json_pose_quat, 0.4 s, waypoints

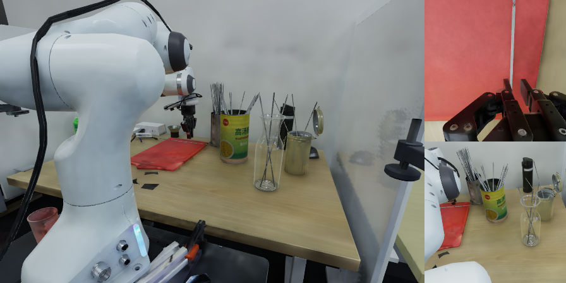R 733 284 53, 1 -3 -100, 100 8 1, 20. Camera -218 -335 386, 85 43 -31, 45 -89 0
{"arm": {"position": [0.733, 0.284, 0.053], "rotation": [0.014, 0.677, 0.736, -0.007], "gripper": 0.020}}

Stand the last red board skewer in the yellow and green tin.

{"arm": {"position": [0.735, 0.270, 0.035], "rotation": [0.001, 0.671, 0.742, -0.003]}}
